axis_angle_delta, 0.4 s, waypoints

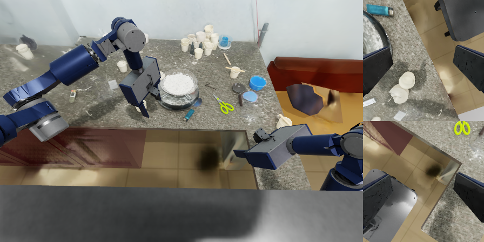R 371 -229 176, 39 26 -88, 57 -83 0, 86. L 545 117 164, -6 -13 -99, -91 42 0, 86. Base. Head 0 57. Camera 120 2 713, 54 -1 -84, 1 -100 2

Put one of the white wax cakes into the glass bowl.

right position: 0.0 0.0 0.0; rotation: 0.49 -0.82 0.29 0.1
left position: 0.0 0.0 0.0
base: 2.0 0.0 0.0
head: 0.0 -0.1
